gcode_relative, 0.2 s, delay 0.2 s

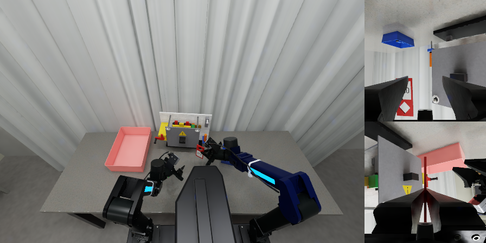R 359 -34 265, 45 73 -51, -83 56 7, 4. L 326 97 204, 66 -62 -42, 68 73 0, 57. Camera -105 74 996, 70 1 -72, -1 -100 -1

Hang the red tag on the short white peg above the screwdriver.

T1 G91 G1 X27.5 Y-10.7 Z2.4 A-0.1 B-0.5 C1.2 S0.0
T2 G91 G1 X0.1 Y0.1 Z0.3 A0.0 B0.0 C0.0 S57.5
